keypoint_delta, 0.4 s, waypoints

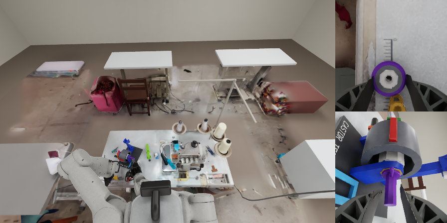R -317 1128 452, -47 29 83, 13 -91 39, 28. L -493 1194 329, -25 97 -1, -4 0 100, 43. Camera 1216, -2 75 66, 100 2 0

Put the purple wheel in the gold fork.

R499500500500502500502494503 L506500504501500487499500513
